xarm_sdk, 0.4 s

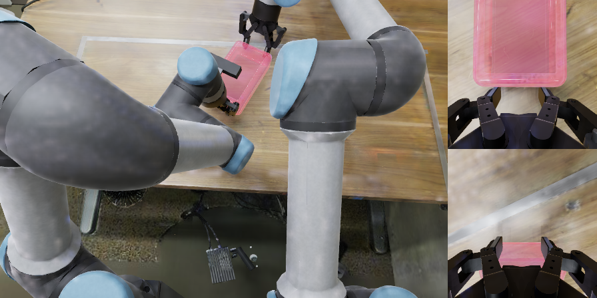R 729 -29 34, -27 13 -95, -44 -90 0, 55. L 521 73 36, 27 -14 -95, -45 -89 0, 56. Camera -11 48 896, 42 0 -91, 4 -100 2
right.set_servo_cartesian([729.0, -29.3, 34.4, 179.9, 17.8, -26.3])
right.set_gripper_position(550)
left.set_servo_cartesian([520.9, 73.1, 36.2, 179.9, -17.6, -26.6])
left.set_gripper_position(555)

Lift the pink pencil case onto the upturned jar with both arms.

right.set_servo_cartesian([724.8, -27.9, 66.1, 179.8, 18.0, -26.2])
right.set_gripper_position(549)
left.set_servo_cartesian([521.8, 72.6, 65.5, 179.8, -17.8, -26.5])
left.set_gripper_position(554)
